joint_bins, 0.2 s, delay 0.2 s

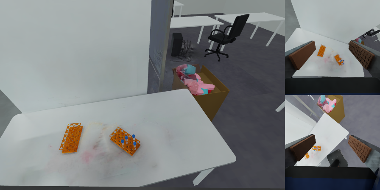R joints 99 -46 -150 -57 -145 -85, 249 -500 711, 57 2 -82, -49 -79 -36, 75. L joints -96 -73 -145 106 -130 151, 326 528 709, 78 -1 -62, 30 -87 39, 75. Torso joints 328. Base. Camera 17 0 972, 73 0 -68, 1 -100 0

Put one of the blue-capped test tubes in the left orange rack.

128 128 128 128 128 128 255 128 128 128 128 128 128 254 128 135 125 127
